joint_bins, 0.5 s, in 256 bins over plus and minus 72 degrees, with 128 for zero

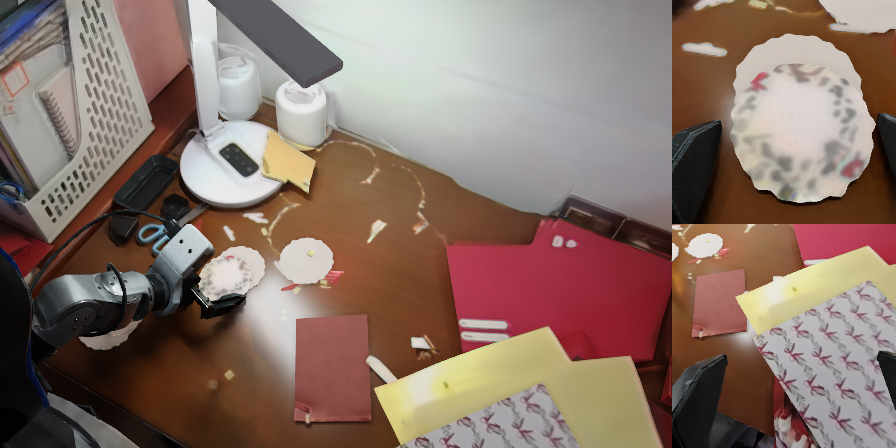R joints 27 -38 -70 -46 34 68 67, 165 -283 190, 76 31 -57, 36 -93 -3, 82. L joints -14 28 -15 -16 -30 52 6, 327 109 10, 74 -27 -62, -34 -94 0, 82. Camera 19 -239 759, 51 27 -82, 47 -88 0

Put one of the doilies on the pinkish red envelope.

128 128 128 128 128 128 128 255 128 127 128 127 128 129 130 168
